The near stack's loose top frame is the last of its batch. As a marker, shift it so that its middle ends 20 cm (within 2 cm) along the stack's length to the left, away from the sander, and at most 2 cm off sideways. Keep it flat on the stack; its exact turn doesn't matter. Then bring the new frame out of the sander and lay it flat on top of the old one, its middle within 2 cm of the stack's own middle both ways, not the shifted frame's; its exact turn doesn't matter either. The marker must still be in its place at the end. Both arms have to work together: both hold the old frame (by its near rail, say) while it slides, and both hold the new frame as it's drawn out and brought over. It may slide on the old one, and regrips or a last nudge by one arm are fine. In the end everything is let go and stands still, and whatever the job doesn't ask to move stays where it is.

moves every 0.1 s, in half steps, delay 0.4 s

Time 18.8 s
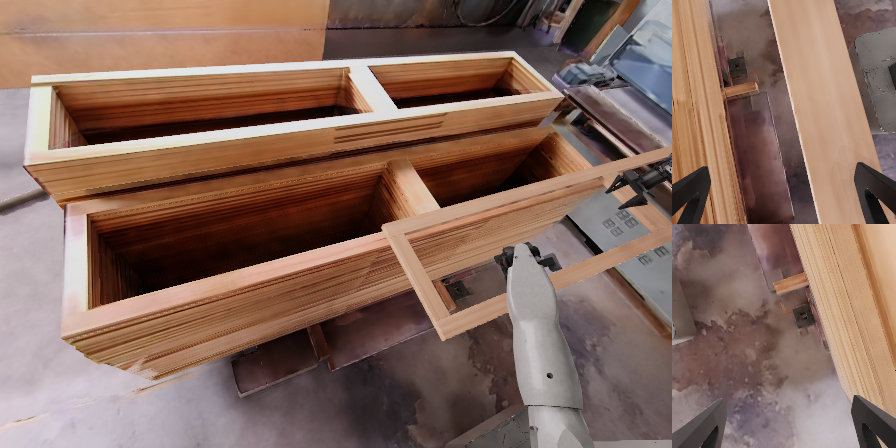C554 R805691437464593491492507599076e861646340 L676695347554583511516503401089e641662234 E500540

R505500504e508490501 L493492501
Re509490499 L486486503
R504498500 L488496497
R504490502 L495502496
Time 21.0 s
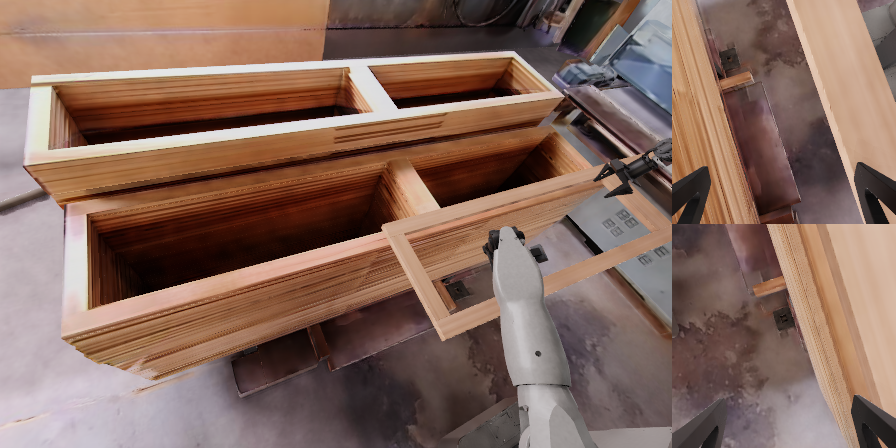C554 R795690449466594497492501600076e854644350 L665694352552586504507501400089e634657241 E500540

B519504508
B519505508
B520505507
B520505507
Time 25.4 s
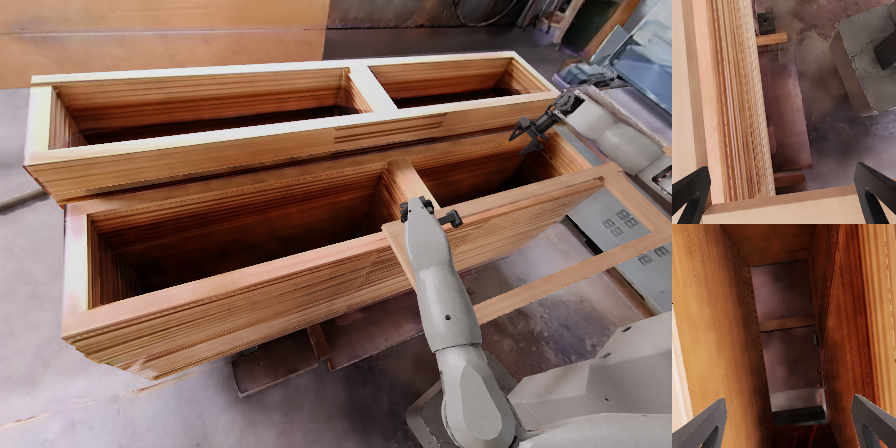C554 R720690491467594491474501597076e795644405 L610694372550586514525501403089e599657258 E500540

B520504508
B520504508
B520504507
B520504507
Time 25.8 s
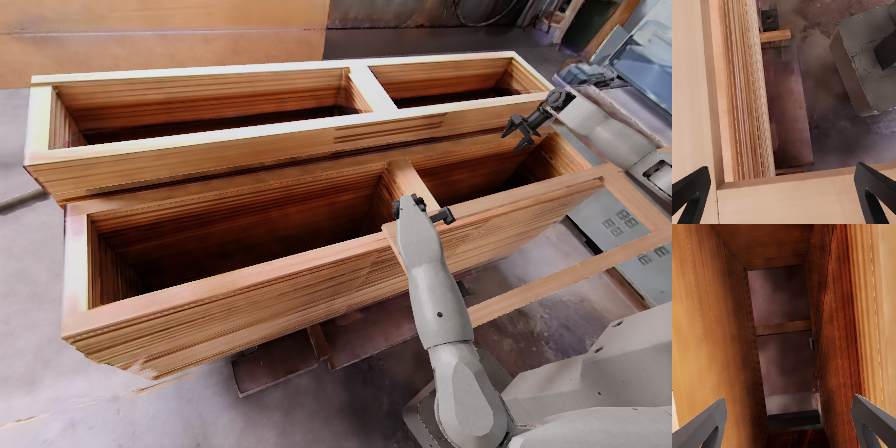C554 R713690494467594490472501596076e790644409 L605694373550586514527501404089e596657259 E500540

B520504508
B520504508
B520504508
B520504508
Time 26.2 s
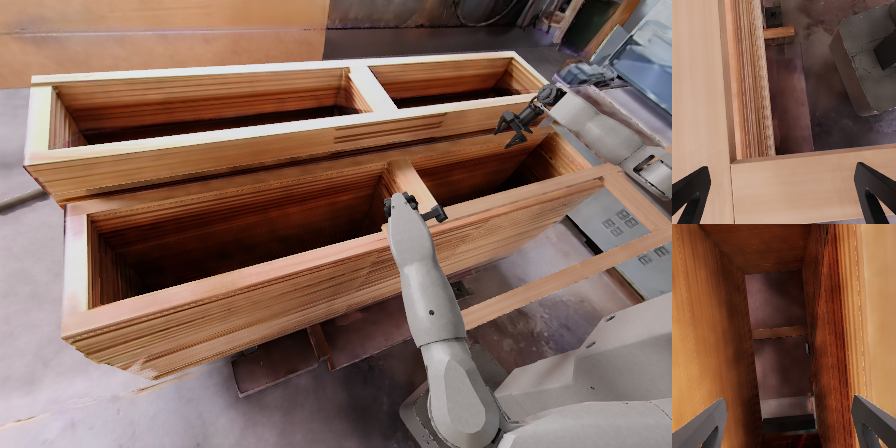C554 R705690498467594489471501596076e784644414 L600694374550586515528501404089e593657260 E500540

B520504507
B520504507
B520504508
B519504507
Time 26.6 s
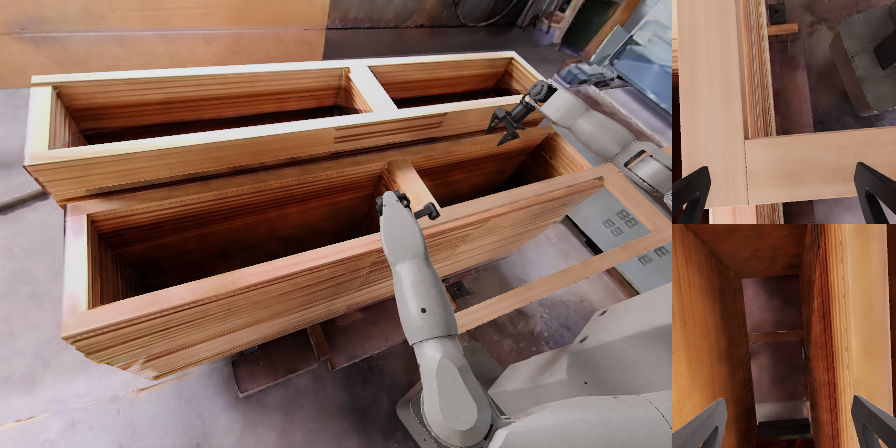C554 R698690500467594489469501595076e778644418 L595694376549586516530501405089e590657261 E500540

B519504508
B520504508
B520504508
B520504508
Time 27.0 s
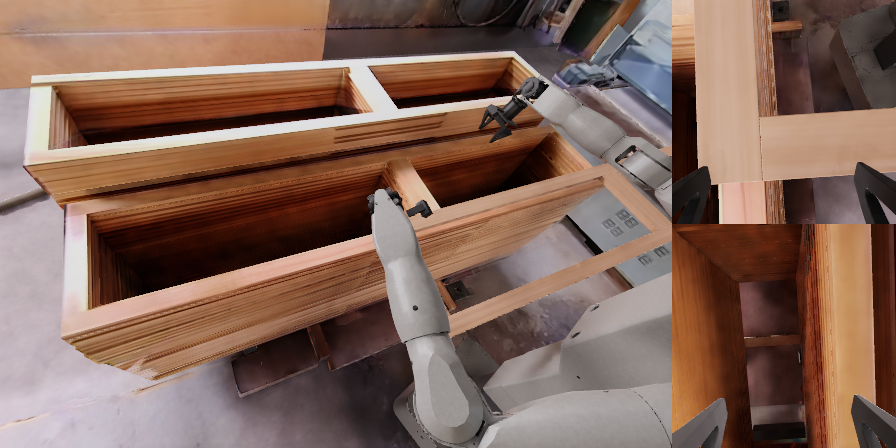C554 R691690503468594488468501595076e772644422 L589694377549586517532501405089e586657262 E500540

B520504507
B520504507
B520504507
B520504508
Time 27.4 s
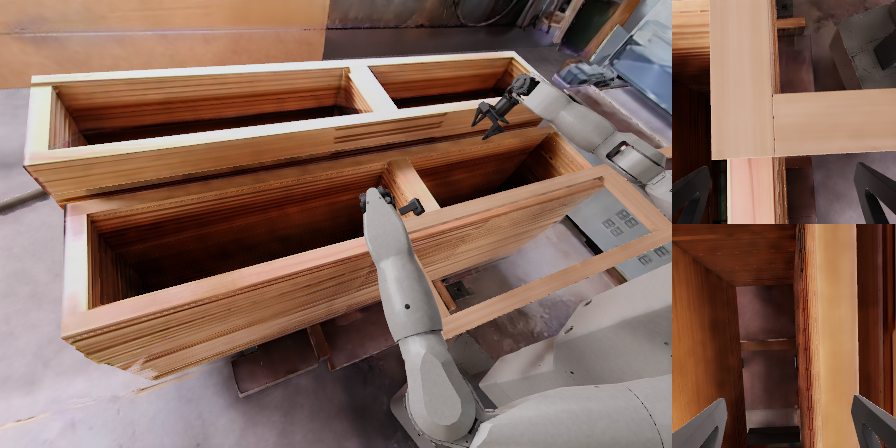C554 R683690506468594488466501594076e766644426 L584694378549586518533501406089e583657263 E500540

B520504508
B520504508
B520504508
B520504507
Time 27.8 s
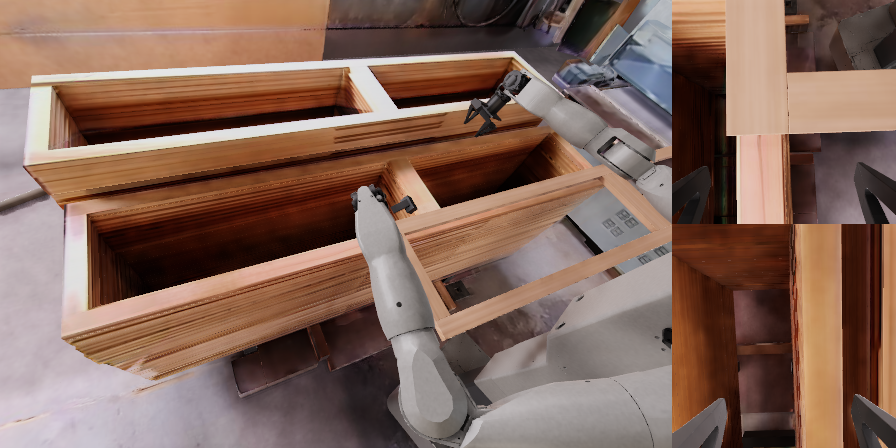C554 R675690509468594487464501593076e759644430 L578694379548586519535501406089e579657264 E500540

B520504507
B520504508
B515503505
B510502503
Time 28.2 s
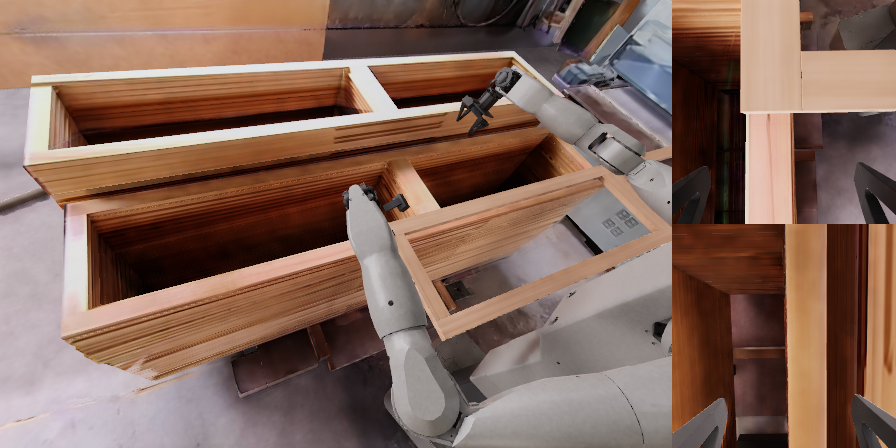C554 R669690511468594487463501593076e754644434 L574694379548586519536501407089e576657265 E500540

B506501502
hold
hold
hold
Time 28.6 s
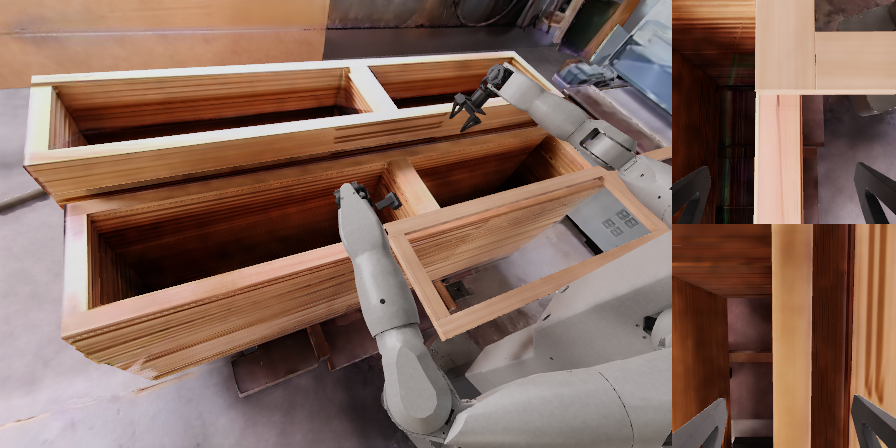C554 R662690513468594486462501592076e749644437 L569694380548586520538501407089e573657266 E500540

hold
R502514504 L500514503
R502530507501502501500 L499526507
R500560506 L500552506500502497500
R499582501 L504574504e504510504
R498602493 L507586501e506510503
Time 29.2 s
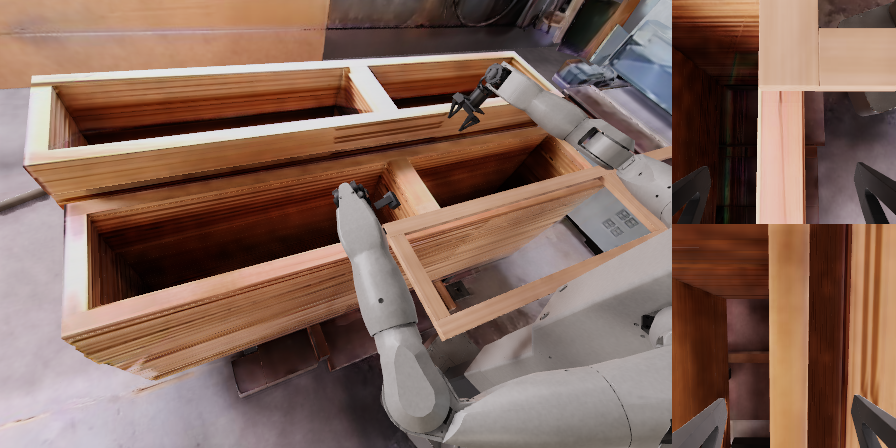C554 R661690513468594486461500592076e747644438 L568694380548586520538501407089e573657266 E500540

R495602490 L504574498
R494586492 L497556503
R495576493 L500554503
R495560493 L503548503
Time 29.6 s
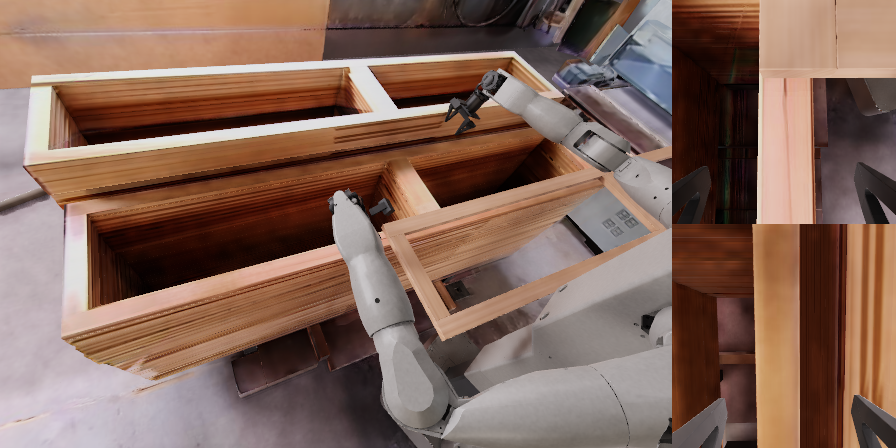C554 R661700516467594489462498593076e746647437 L568706381549585520537500407089e574659267 E500540

R496552496 L506546500
R496538496 L506536500
R496530496 L504526501
R496516496500500500460 L501512501500500500460
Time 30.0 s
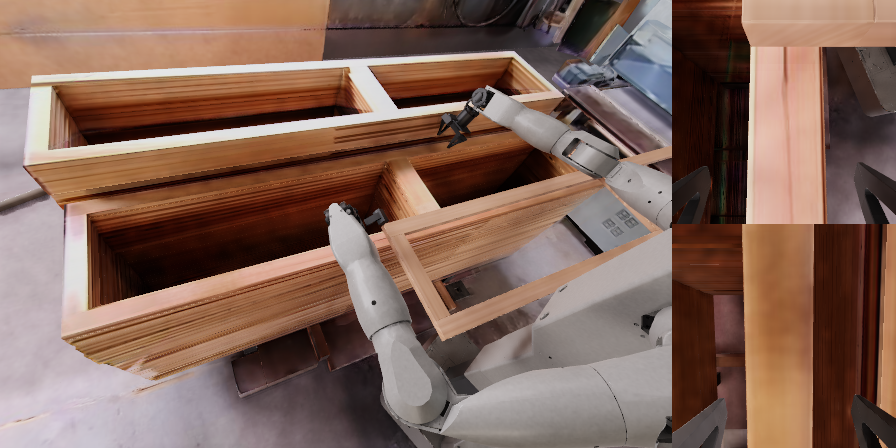C554 R661716516468594488462498592076e741653434 L567716381549585521538501407089e575661268 E500540

R496506496500500500460 L501506501500500500460e496494499
R499502499500500500469 L501502501501500501461e496492499
R496502507503502503480 L500502500501500501479
R496502507503502503480 L499500501501500501479
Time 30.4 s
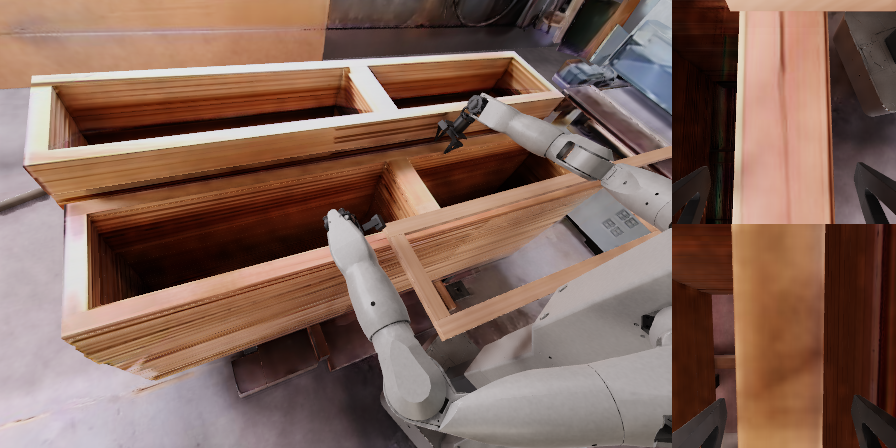C554 R661723516468594488462499592069e739655433 L568722381549585520538500407082e576663269 E500540

R495500506503502503480 L500500503501500501479
R495500506
R496502504
R496502504
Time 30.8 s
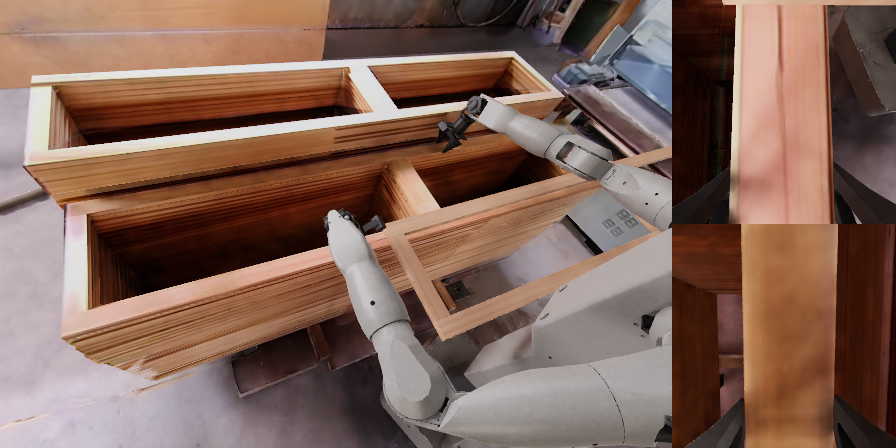C554 R661723514469594486461501592050e738655433 L568723381549585520538500407057e576663269 E500540

R497502506
R497502506
R497502506
R497502506
R497502506
R497492506 L499490501
R497478506 L499474501
R487474502 L490470499
R480472498 L481470491
R464478489 L464468486
R448476482 L448466479
R437472480 L435464476
R425472475 L427460473
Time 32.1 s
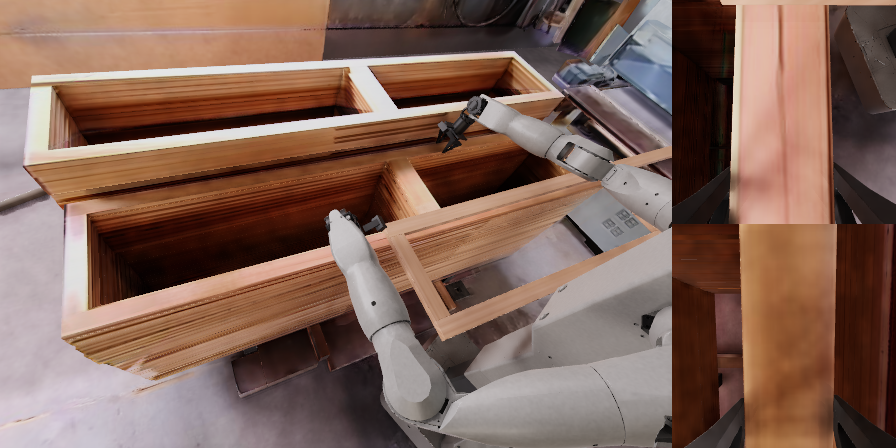C554 R661723514469594487462500593050e739655433 L568723381548586520538500407057e576663268 E500540

R420472475497500506490 L422462472e482464499
R420472475499498507490 L424464474e482464499
R411462476499498510490e452494494 L422460472
R410464474499498507490 L417460470
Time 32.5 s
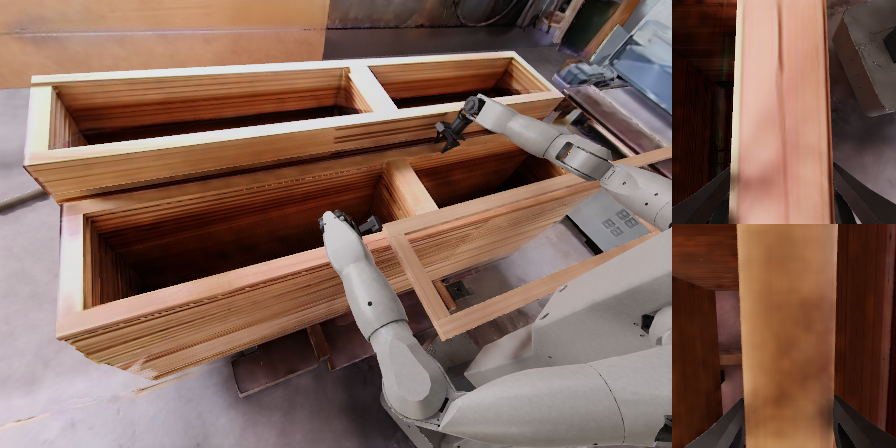C554 R658723513472595488463501593051e737655433 L564723380550584520537500407057e575662269 E500540

R412466474498498509490 L417460470
R420464478499498510490 L425462472
R424464479499500510490 L431464475
R428466481498500509490 L434462475
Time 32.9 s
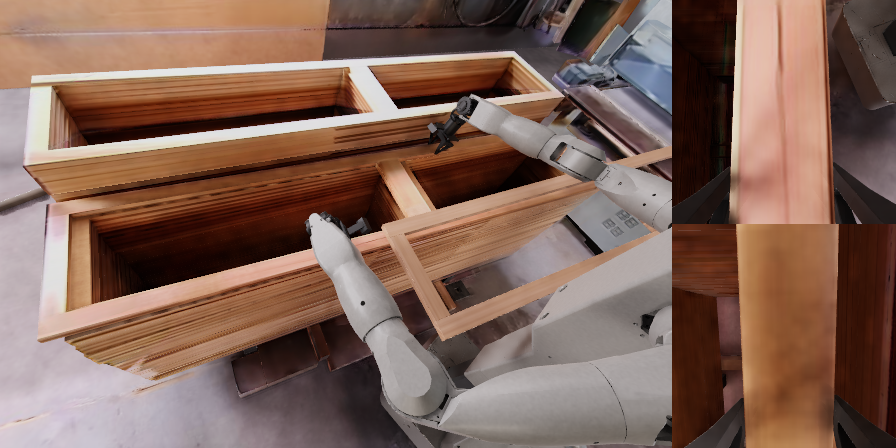C554 R650723509473596488463501593050e731655432 L555723377551584520537500407057e574659270 E500540

R427466482498500509490 L434462477e486466515
R424464482498500509490 L432462476e485464516
R421466479499498510490 L427460473
R418464477500498508490 L425460469
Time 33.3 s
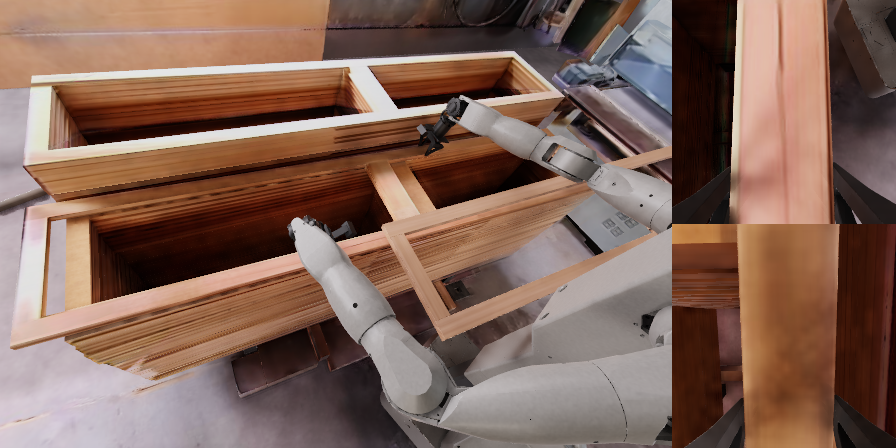C554 R639723505472595488463501593050e723656430 L544723373550584521537501407057e573657271 E500540

R426460481499500507490 L432460473
R434458486499500507490 L441462479
R444460490499500507490 L451462482
R460462496500500508490 L467462489e488468510
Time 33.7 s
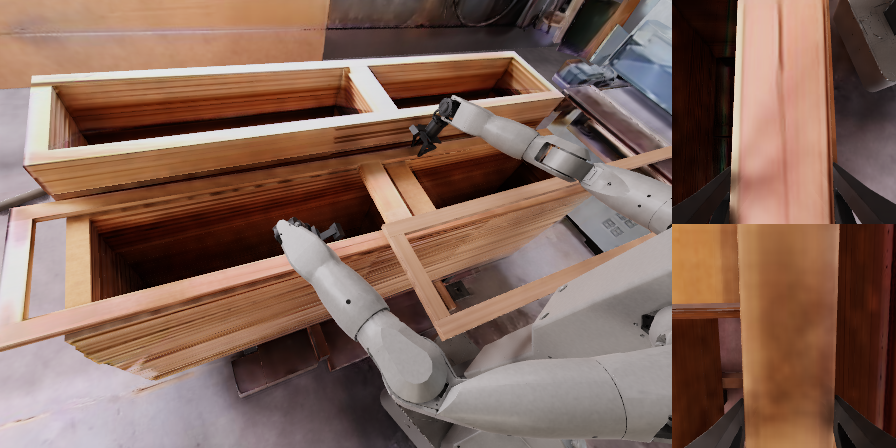C554 R630723502473595488463501593050e715654428 L535722370550584520537501407057e572655274 E500540

R466462499500500508490 L473462491e488466508
R462462497499498510490 L467460489
R459460497499498510490 L465458487
R456458495500500508490 L465458487
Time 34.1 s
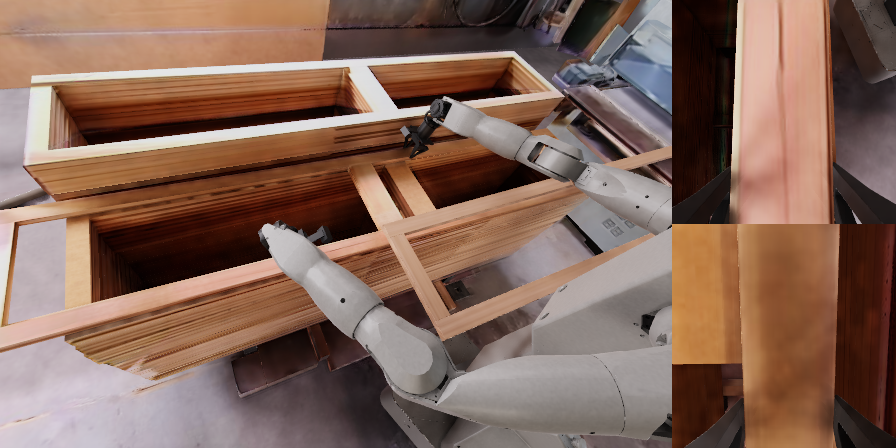C554 R622723499473595488463501593050e708653425 L527722366549585520537501407057e572653278 E500540

R457460493500500508490 L464458486
R460458496499498507490 L465456487
R465458500499498507490 L473456494
R470458503500500508490 L477458495e489468503
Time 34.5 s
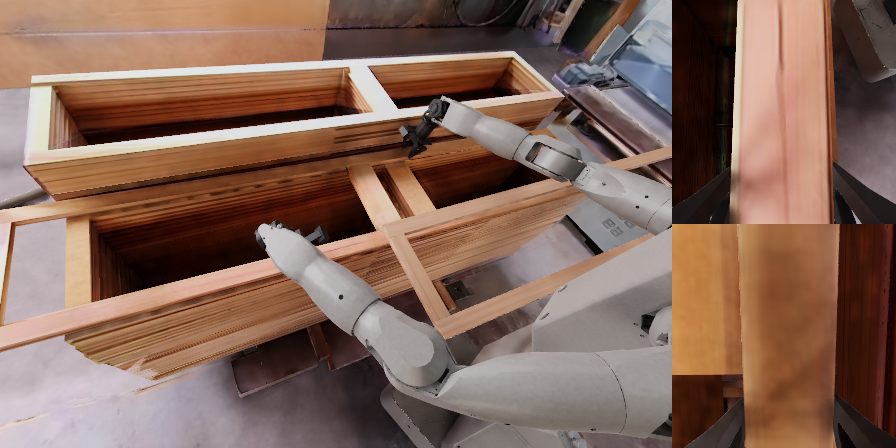C554 R620723498473595488463501593050e705653424 L525722366549585520537500407057e572651279 E500540

R476460502500500508490 L481458497e489468500
R476462502500498508490 L483456495
R478460504499498510490 L484460496
R500500500500500500490 L500500500
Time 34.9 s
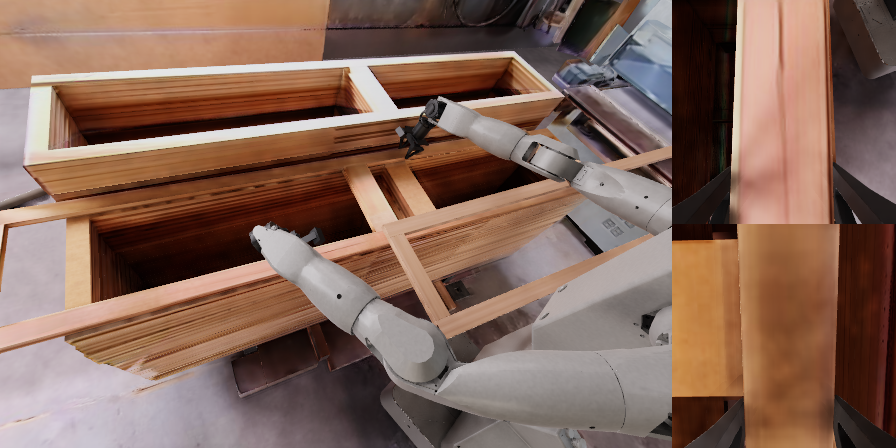C554 R617723497473595487463502593050e702652423 L522722364549585520537500407057e572651281 E500540

R500500500 L500500500
hold
R500496503 L500494500
R500496503 L500492500
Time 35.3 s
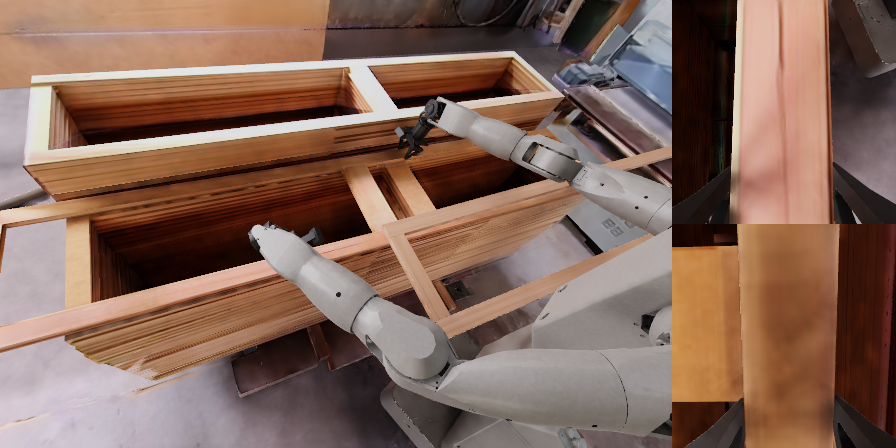C554 R616723496472595487463502593050e702652423 L521722364549585519537500407057e571649281 E500540

R500496503 L500492500
R499494501 L500494500
R500496503 L500494500
R499496501 L500494500
L500494500
R501496501 L500496500
L500496500
R499504501499500501527 L499502499500500500534
R500512503499500501527 L499512501500500500534
R499502499500500500521 L500508503500500500527
R504506487 L511524500497500500507
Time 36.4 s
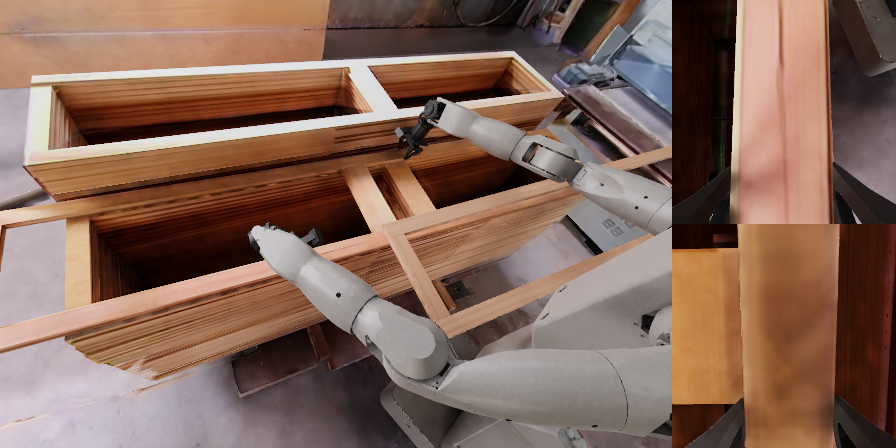C554 R616723496473595487463502593050e702652423 L521722363548585519537500407057e571649281 E500540

R509494487 L520518494
R517488491496502496500 L521504495
R527468497496502496500 L521484495
R534456499496502496500 L524468498e486470462
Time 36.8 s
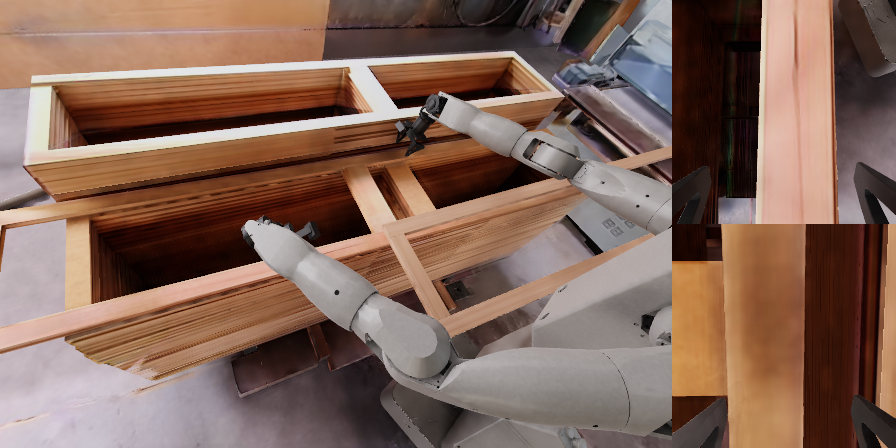C554 R613718498470595490462498592075e701649424 L518715364548585522538503407089e570646281 E500540

R545454501 L535464503e485468457
R551458504500502494500 L540464504499500499500
R564468504500502494515 L553480505500500497500
R570478504500502494515 L562498503498500496500
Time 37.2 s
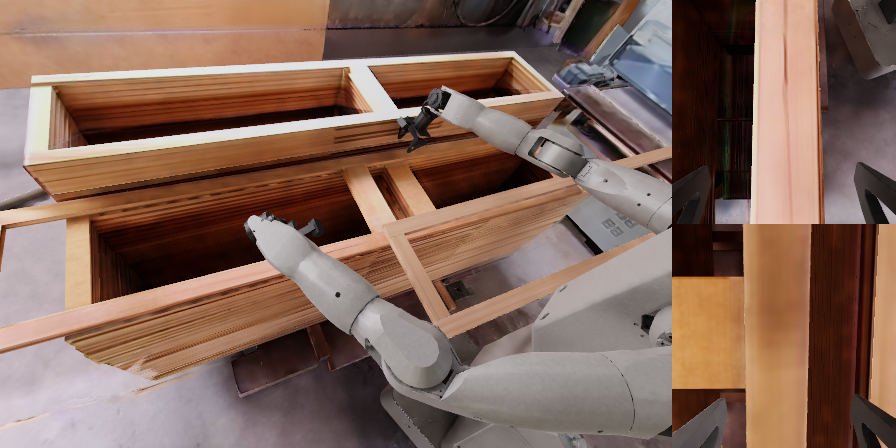C554 R614710497470595488462500592075e706649427 L521708364549585520537501407089e569643277 E500540

R577490503497502494509 L569508501
R581494504497502494500 L572514501497500497500
R585500502497502494500 L578518504498500496500
R588506499497502494500 L581520504e500494465
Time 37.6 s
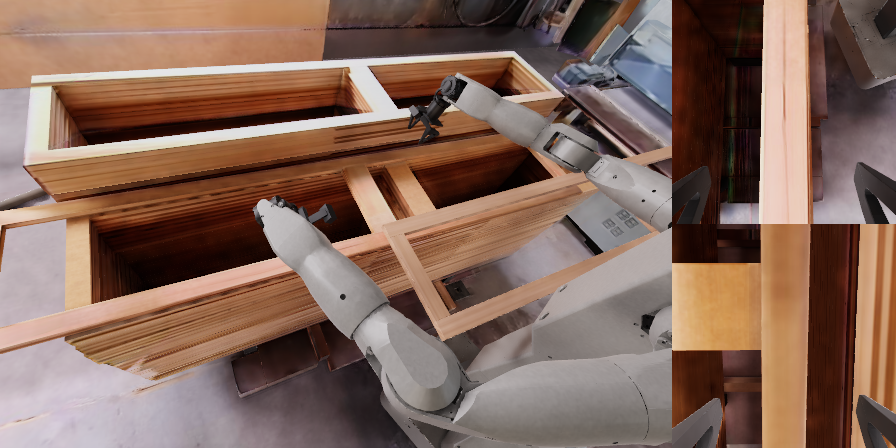C554 R621697498471595489462499592085e719647432 L527694365550584522537502407089e566637268 E500540

R592510501497502494500 L584522504e500494467
R595510500495502493500 L585522502497500500500
R598512500495502493500 L587518506500500497500
R596512499496502496500 L591524505
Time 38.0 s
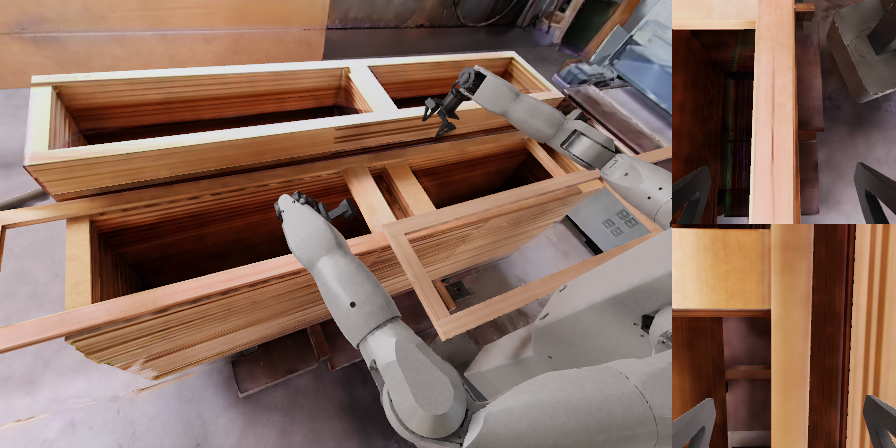C554 R634689500471595491461497592090e733645436 L540689367552582523538502407089e565635261 E500540

R599514499496502496500 L594530505
R605518499497502494500 L595530506
R605518499497502494500 L596532505499500499500
R605516499494502495500 L598534503
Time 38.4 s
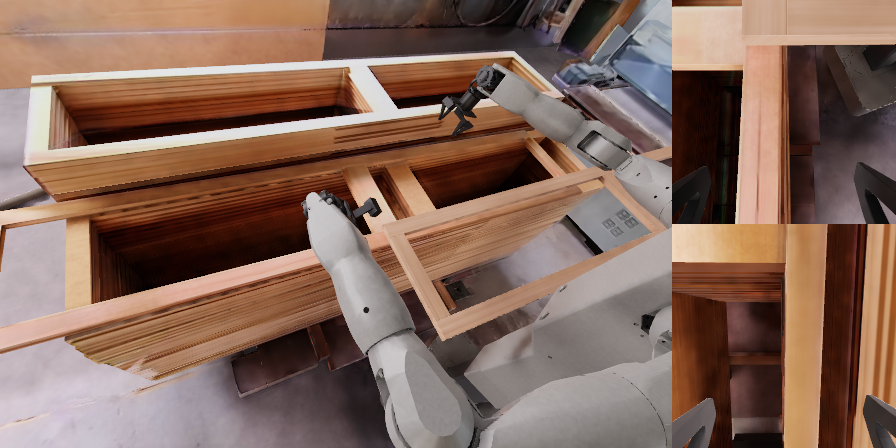C554 R650686501472596491461497592090e748645437 L556686368554581523538501407089e565633254 E500540

R606518497494502495500 L600536500497500497500
R606518497497502494500e586480487 L601536503
R609518497497502494500e586476484 L602536504498500496500e507534498
R612518500497502494500 L605534504e508538500
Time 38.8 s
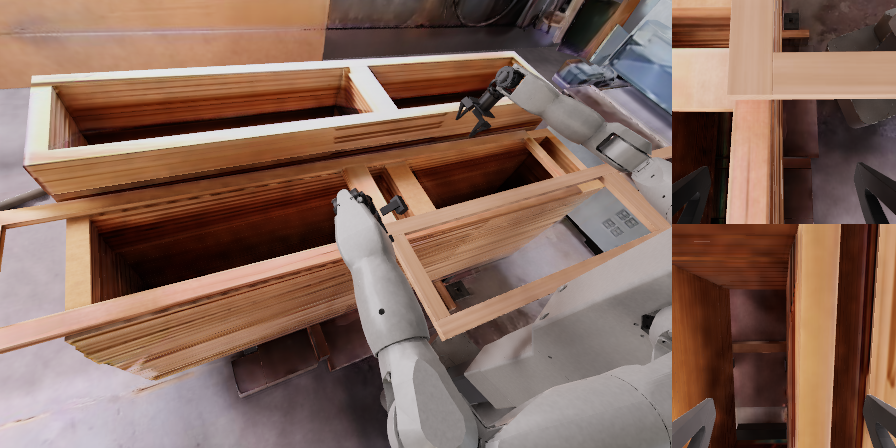C554 R667684502473596491462497592090e764643437 L572683370554581524538502407089e565632251 E500540

R609512500 L608542501
R610516498497502494500 L609544500
R612524497495502493500 L611538504
R612520497494502495500 L612534505499502499500
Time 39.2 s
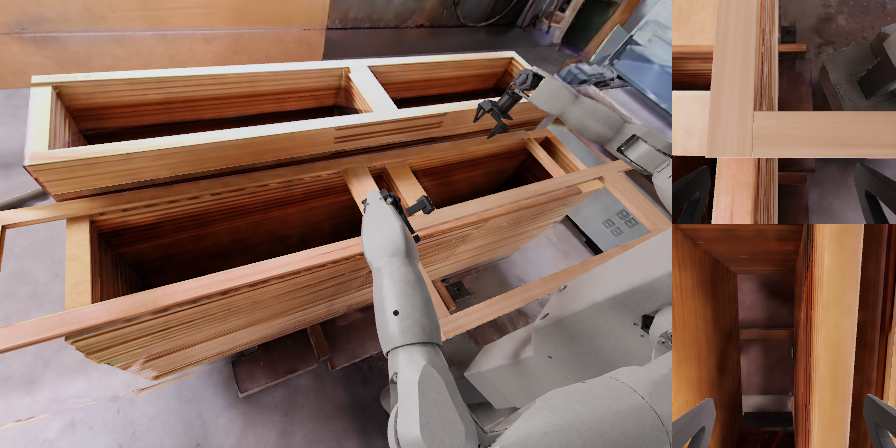C554 R686684502474596491461498592090e780639434 L590681371555580525538502408089e566634250 E500540

R612518497496502496500 L615534505
R615516497497502494500 L615534505498502496500e511548526
R617518497497502494500 L616534504e514554529
R619518498497502494500 L620538502
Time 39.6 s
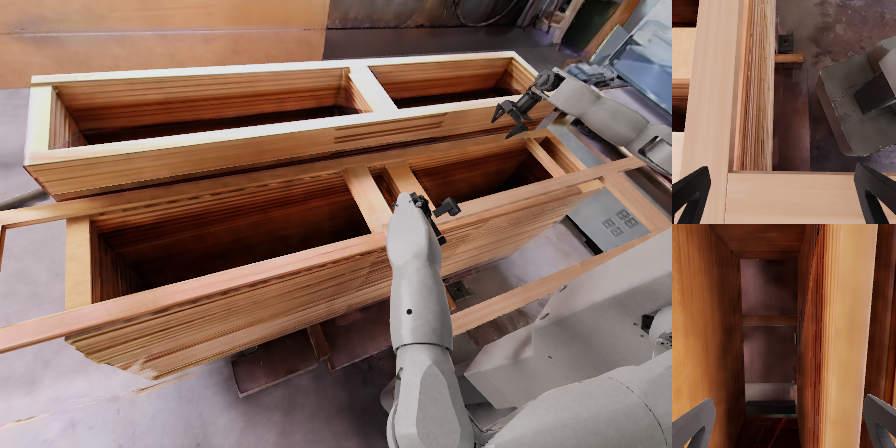C554 R705682504474596491461498592090e794634430 L608682372555580525539502408089e566637251 E500540

R623518496497504494500 L625538501
R626518496495504493500 L626532505500502497500
R630516495494502495500 L632530505
R633518495494502495500 L636530503
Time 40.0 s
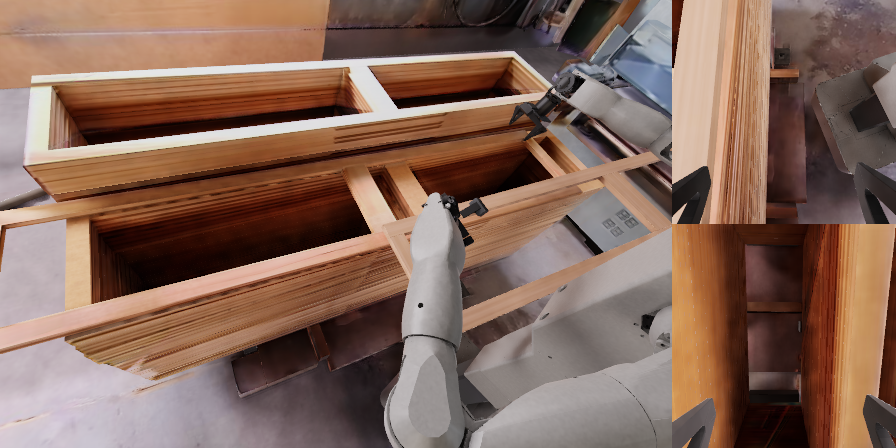C554 R725682505474596491461498592090e806628424 L627681373557579525539501408089e567642256 E500540

R619520495495504493500 L622528501
R603518497497504494500 L603526500500502497500
R571516494 L576526500
R555518491496502496500 L559526498
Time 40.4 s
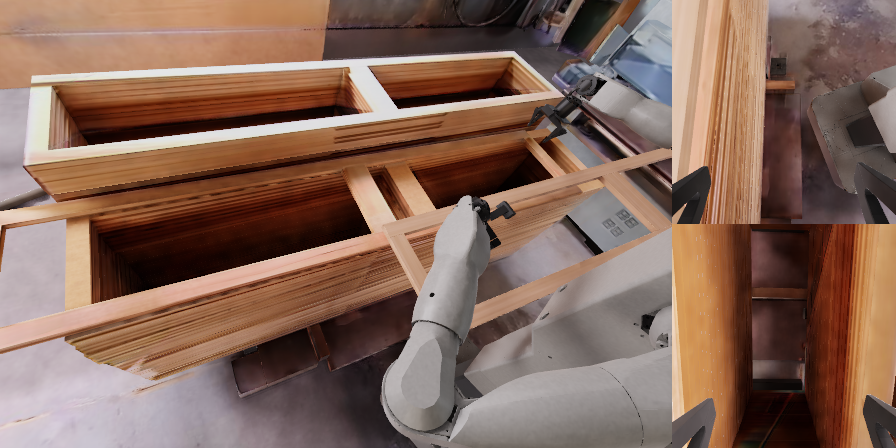C554 R745681505474596491460497591090e816621418 L648682375556579525539502408089e569648264 E500540

R532520492496502496500 L538524497
R518520492496502496500 L524524498
R511518491496502496500 L515524498
R509518490496502496500 L514524497
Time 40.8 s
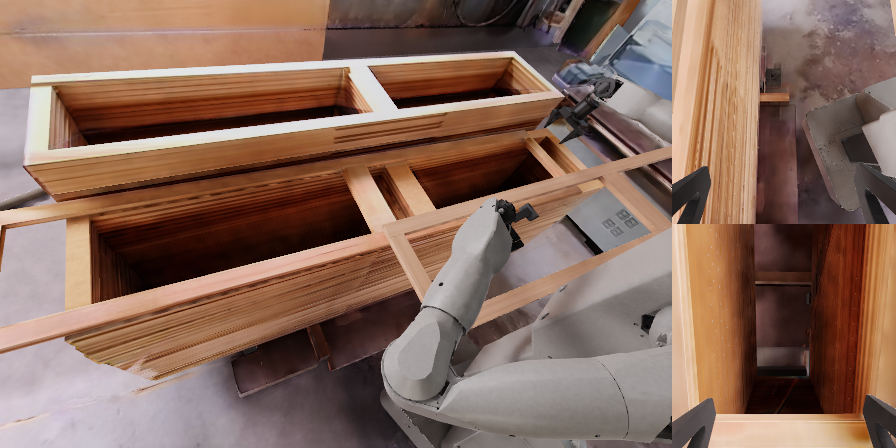C554 R762680506474596492461497592090e822615413 L664683376557578525538501408089e572654273 E500540

R511520491496502496500 L514524497
R511518491496502496500 L514524497
R508514491 L513518495
R504508496 L508508500
R504504498 L501504501
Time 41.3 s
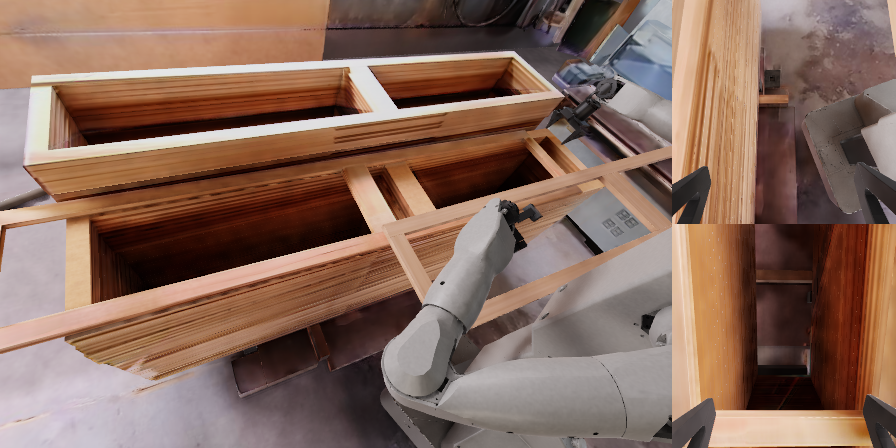C554 R763681506475596492461497592090e823615413 L666683376558578525538501408089e573655275 E500540

hold
hold
hold
B498497500
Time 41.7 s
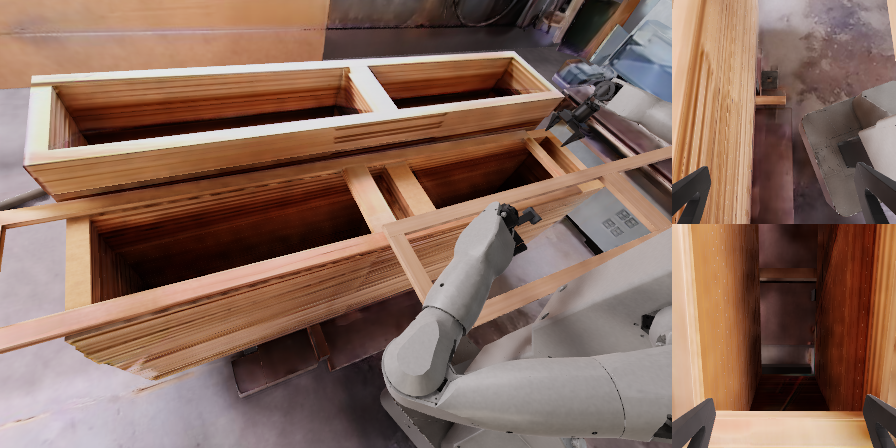C554 R764683505476597491461499592090e823615413 L668686375558578524538500408089e574657274 E500540

B495493500
B492490500
B489487500
B487486500
B486485500
B486485500
B486485500
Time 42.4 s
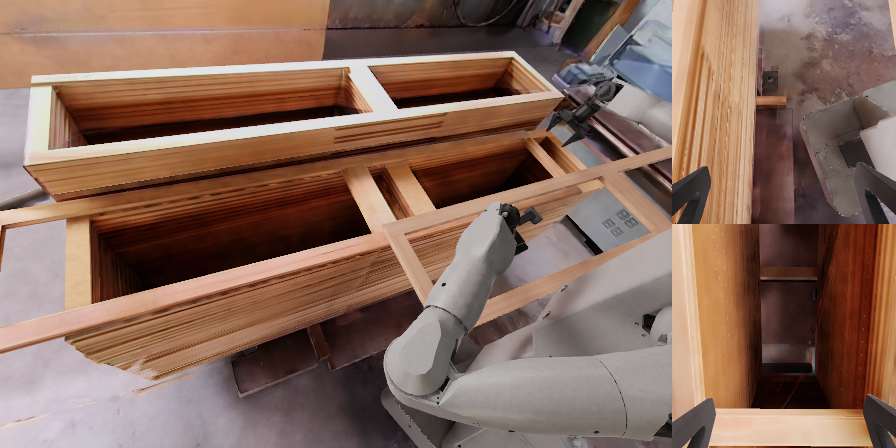C554 R766683505476597491461499592090e824615413 L669686376558578524538500408089e575657275 E500540

B487485500
B487485499
B487485499
B486485500
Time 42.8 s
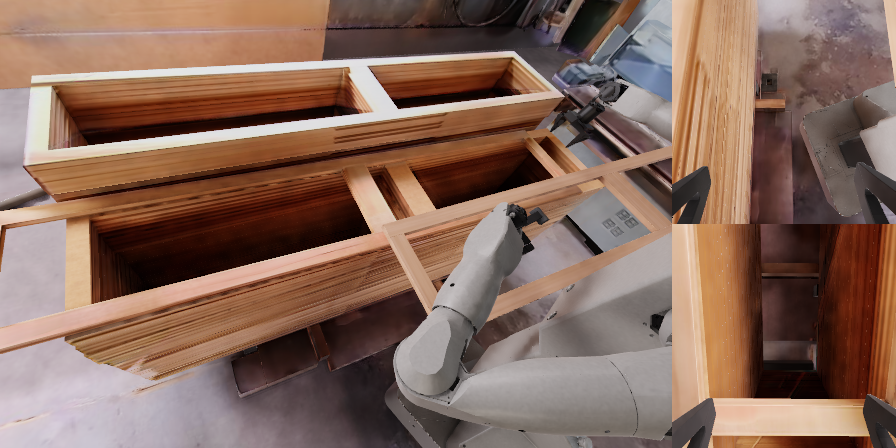C554 R771683505476597491461499592090e829615413 L674686376558578524538500408089e580657275 E500540

B486485500
B486485500
B486485500
B487485500
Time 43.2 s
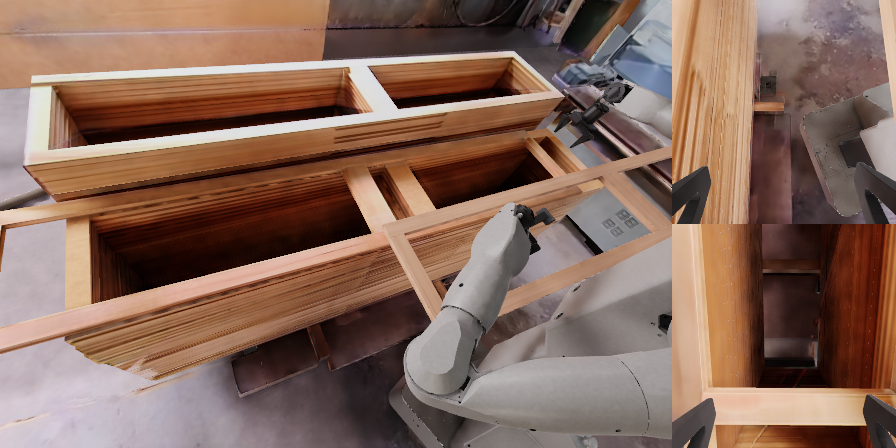C554 R776683506476597491461499592090e834615413 L679686376558578524538500408089e585657275 E500540

B487486500
B487486500
B487486500
B486485500
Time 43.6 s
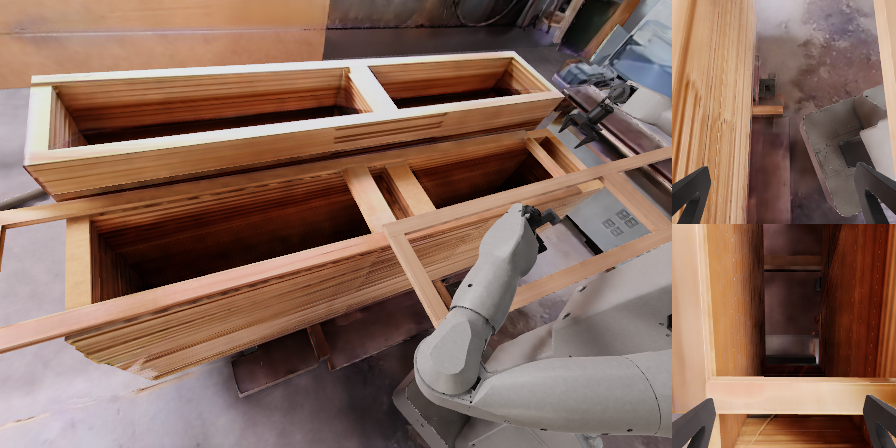C554 R781683506476597491461499592090e839615413 L684686376558578524538500408089e590657275 E500540

B486485500
B486485499
B486485500
B487485500
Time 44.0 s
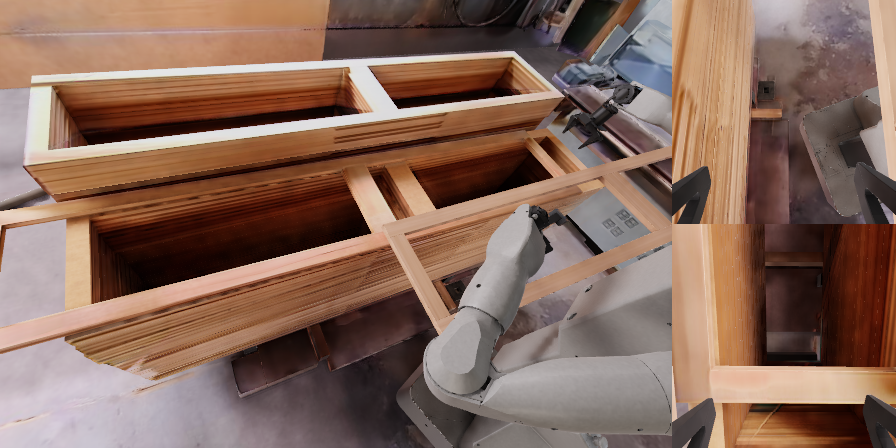C554 R785683506476597491461499592090e844615414 L689686376558578524538500408089e595657276 E500540

B487485500
B487485500
B486486500
B486486500
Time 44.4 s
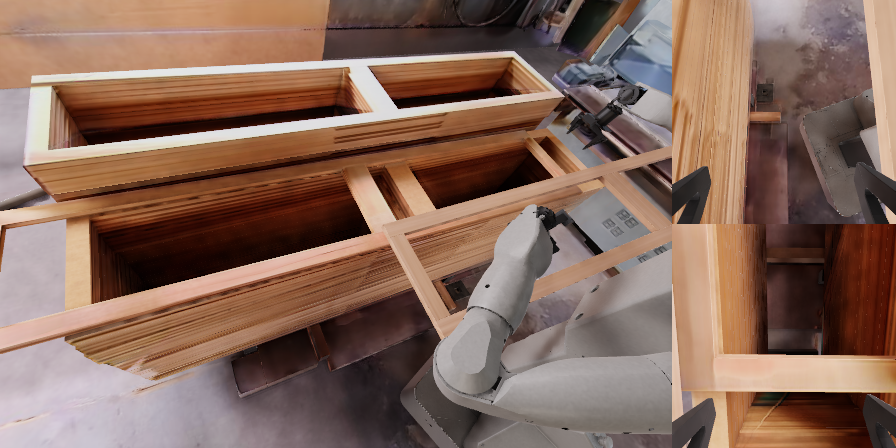C554 R791683506476597491461499592090e849615414 L694686377558578524538500408089e600657276 E500540

B486486499
B486485500
B487485500
B487485500
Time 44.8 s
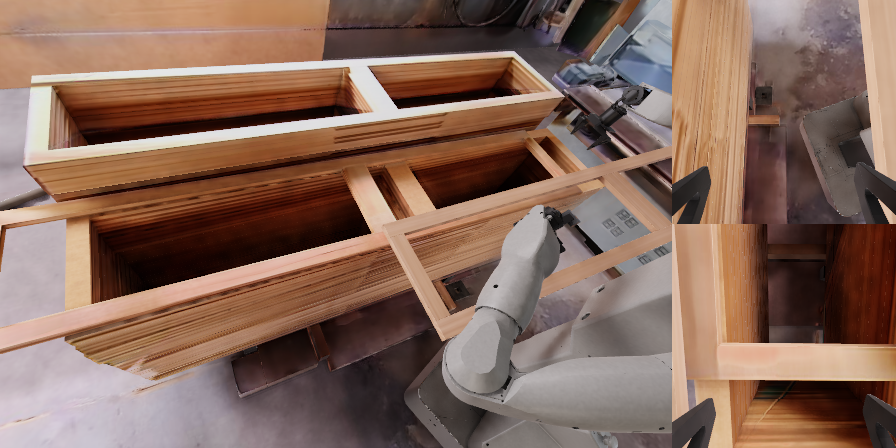C554 R795683506476597491461499592090e854615414 L699686377558578524538500408089e605657276 E500540

B487485500
B486485500
B486485500
B486485499
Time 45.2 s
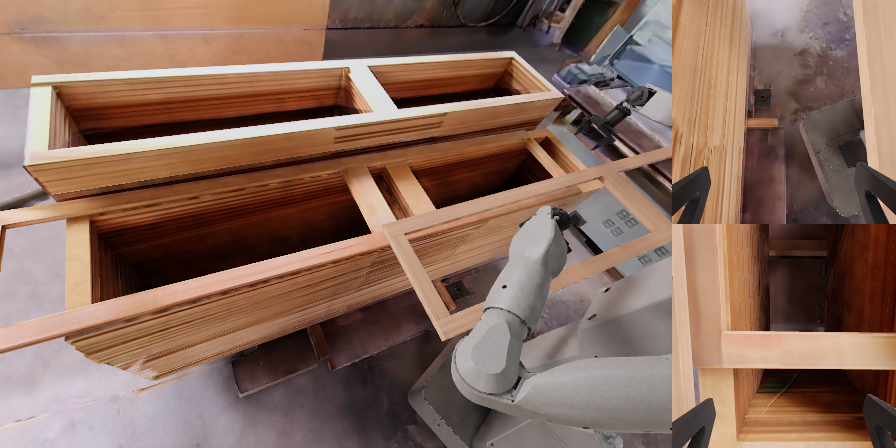C554 R800683507476597491461499592090e859615414 L704686377558578524538500408089e609657276 E500540

B486485500
B487485500
B487486500
B487486500
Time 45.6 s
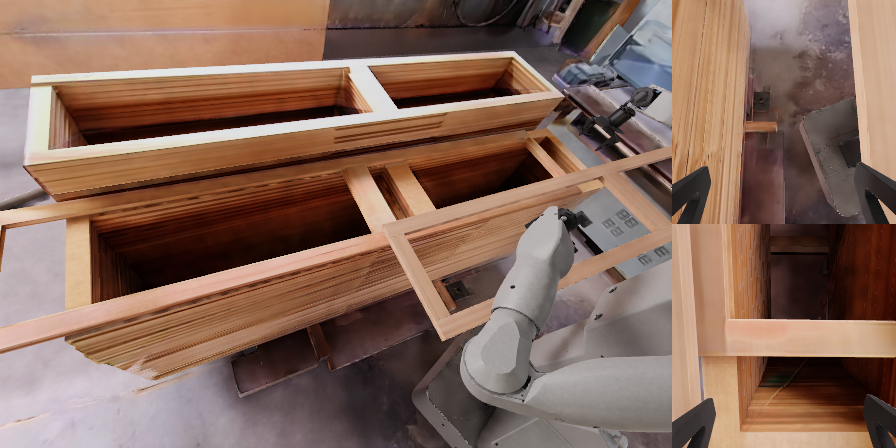C554 R805683507476597491461499592090e864615414 L709686377558578524538500408089e614657276 E500540

B487486499
B486485499
B486485500
B486485500
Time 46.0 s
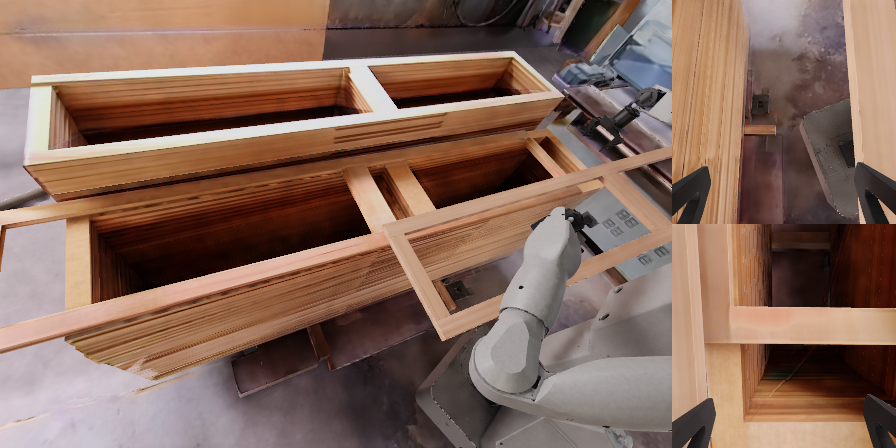C554 R810683507476597491461499592090e869615415 L714686377558578524538500408089e619657277 E500540

B486485500
B487485500
B487485500
B487485500
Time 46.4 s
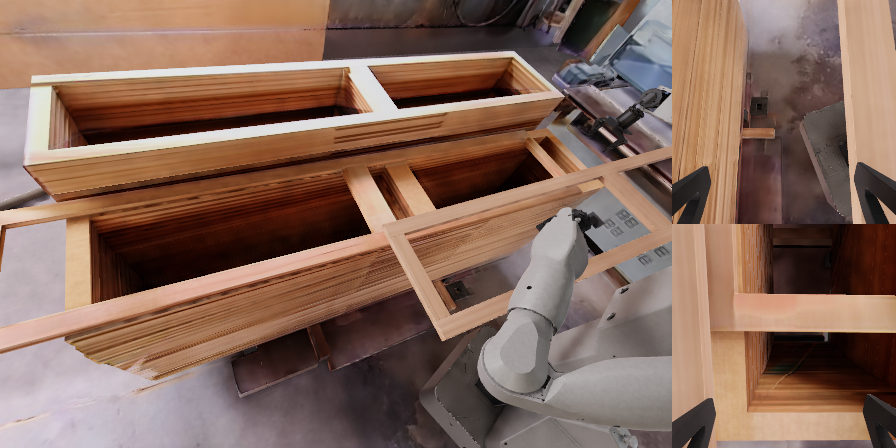C554 R815683507476597491461499592090e873615415 L719686378558578524538500408089e624657277 E500540

B486485500
B486486500
B486486500
B486486500
